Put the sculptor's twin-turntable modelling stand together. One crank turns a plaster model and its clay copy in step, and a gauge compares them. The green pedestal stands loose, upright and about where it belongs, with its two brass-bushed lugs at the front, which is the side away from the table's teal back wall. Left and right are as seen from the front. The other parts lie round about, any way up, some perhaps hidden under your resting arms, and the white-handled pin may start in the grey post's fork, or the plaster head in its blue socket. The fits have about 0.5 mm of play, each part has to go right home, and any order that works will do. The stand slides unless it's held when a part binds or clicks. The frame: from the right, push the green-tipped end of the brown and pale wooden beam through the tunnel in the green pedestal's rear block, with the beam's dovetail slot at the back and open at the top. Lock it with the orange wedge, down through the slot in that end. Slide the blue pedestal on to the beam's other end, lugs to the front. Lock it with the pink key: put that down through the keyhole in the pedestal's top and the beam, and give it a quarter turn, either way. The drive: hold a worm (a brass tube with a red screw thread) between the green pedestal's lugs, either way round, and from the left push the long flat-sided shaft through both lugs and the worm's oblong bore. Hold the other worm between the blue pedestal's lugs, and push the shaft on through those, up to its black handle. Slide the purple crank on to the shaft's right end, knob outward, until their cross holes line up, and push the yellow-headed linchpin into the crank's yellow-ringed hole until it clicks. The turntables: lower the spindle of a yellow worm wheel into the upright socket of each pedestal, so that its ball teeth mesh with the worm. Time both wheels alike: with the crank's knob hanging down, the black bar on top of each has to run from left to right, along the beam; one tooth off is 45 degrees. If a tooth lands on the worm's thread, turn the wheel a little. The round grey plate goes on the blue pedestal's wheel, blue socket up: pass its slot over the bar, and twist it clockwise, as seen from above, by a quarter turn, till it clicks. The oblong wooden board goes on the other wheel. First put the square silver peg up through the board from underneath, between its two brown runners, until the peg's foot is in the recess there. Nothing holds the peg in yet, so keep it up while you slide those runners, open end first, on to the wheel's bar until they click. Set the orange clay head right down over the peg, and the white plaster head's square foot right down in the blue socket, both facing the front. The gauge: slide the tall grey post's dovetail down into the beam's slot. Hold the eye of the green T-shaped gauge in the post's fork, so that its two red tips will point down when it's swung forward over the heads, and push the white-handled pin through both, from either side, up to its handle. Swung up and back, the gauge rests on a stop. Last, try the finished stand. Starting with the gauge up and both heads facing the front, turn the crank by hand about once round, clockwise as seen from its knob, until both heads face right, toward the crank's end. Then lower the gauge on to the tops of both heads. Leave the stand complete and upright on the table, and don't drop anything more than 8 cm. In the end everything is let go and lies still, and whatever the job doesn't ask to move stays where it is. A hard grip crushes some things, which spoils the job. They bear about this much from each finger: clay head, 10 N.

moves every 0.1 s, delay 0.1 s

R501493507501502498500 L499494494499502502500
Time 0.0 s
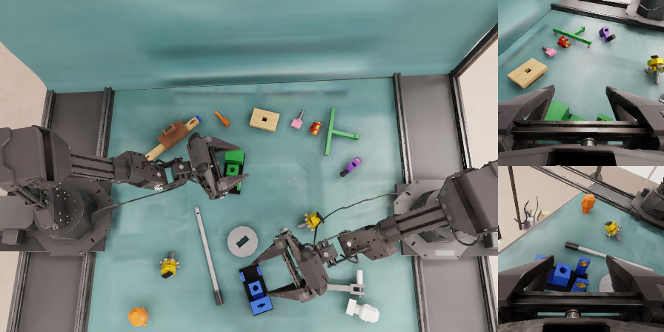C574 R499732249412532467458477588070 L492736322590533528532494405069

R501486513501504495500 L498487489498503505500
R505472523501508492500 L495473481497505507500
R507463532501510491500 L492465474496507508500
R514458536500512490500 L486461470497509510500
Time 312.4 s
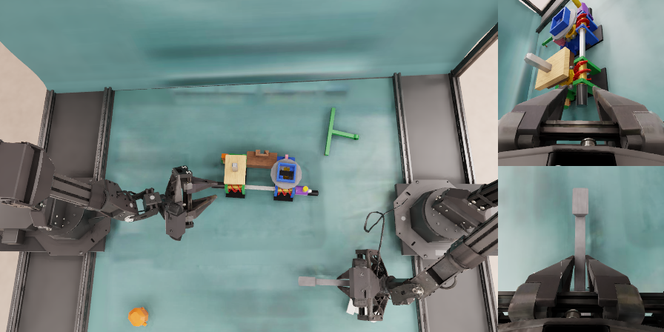C574 R547749247440580502504501600013 L475741304589537528496566425033

R495492496498501502490
R495493496498501502490
R496494497
R497497499
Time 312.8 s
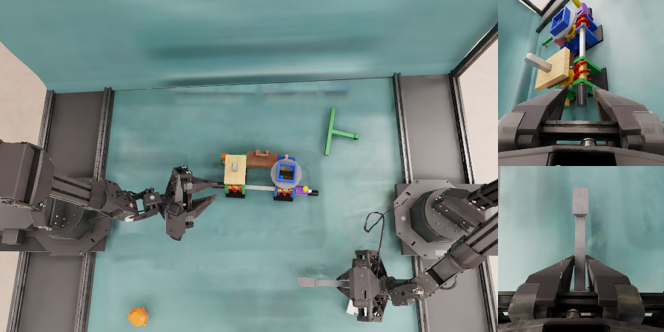C574 R546748247439579502505502600013 L475741304589537528496566425033

R498497499
hold
hold
hold
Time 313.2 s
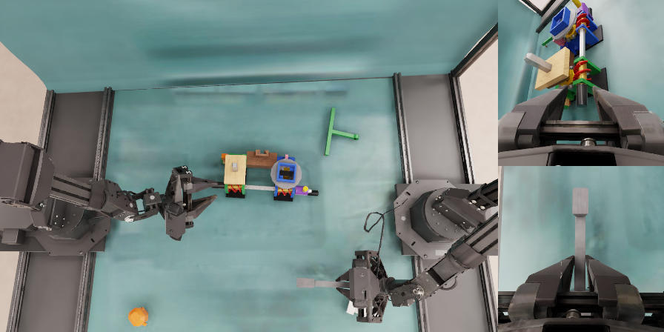C574 R546747246438578501505503600013 L475741304589537528496566425033

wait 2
R489495506507497501490 L498490504492497493500
R477489512515493502490 L497479508484494487500
R463482523527490501490 L493464513473492478500
R456478530534489499490 L489455517466491473500
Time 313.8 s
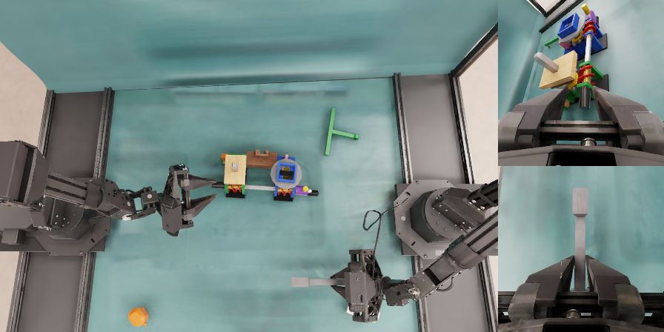C574 R540743249436577507498490599013 L474737305591532527506554416033

R455476539538489495490 L491456525466493472500
R456475543539490491490 L496463532469495473500
R461475546538490486490 L504485542481497482500
R465475549537491482490 L511502549491499490500
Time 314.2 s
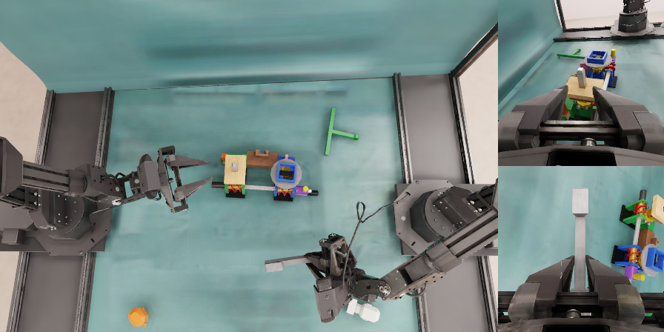C574 R525734263438571532480445581013 L472723314596513527526510404033

R471475551534492477490 L514520554497500496500
R475476552532492474490 L513529557
R480477553529492470490 L507532552498501499500
R483478554526492467490 L501530545497502499500
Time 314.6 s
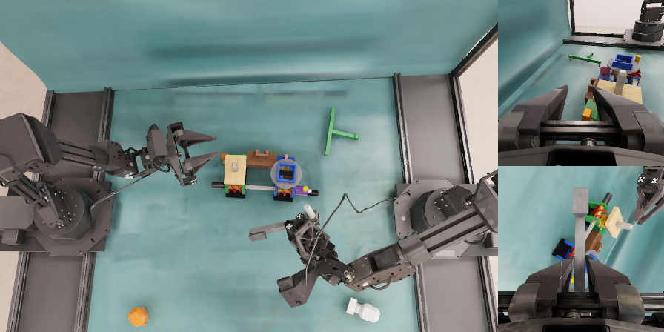C574 R514725281453568556450427546013 L476729332596509527527502404033

R485480556521492464490 L498524535497501499500
R487482557517492463490 L497520527
R486486561512493462490 L499512516
R484490564509492462490 L500505508
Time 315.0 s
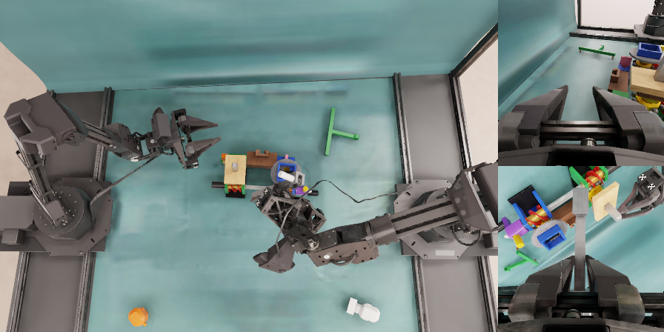C574 R509718302476567571416450519013 L475738343596509526526499403033

R483497563505494467490 L501501504
R483502560502495473490 L500500504
R486504549500496480490 L500501504
R490504540499496485490 L500500504
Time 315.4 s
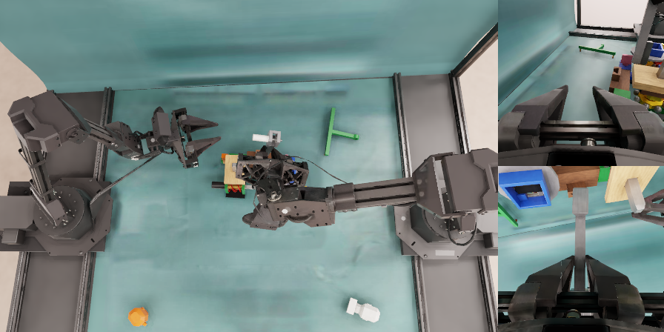C574 R504717327500567574401490508013 L475738344596509525525499403033

R493505525499497490490 L500500504
R495506515500498494490
R497509506
R498511502
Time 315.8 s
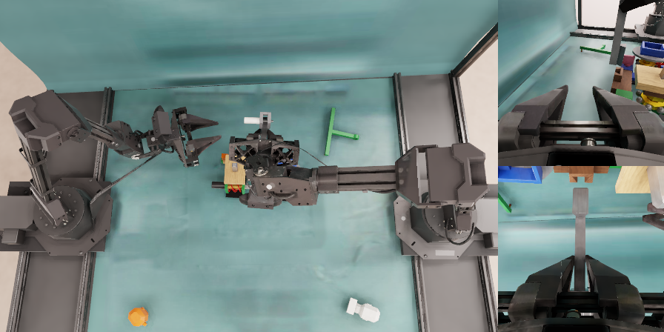C574 R503720334505568573400500506013 L475738344596509526526498403033

R498507500
R500504500
hold
R501502500
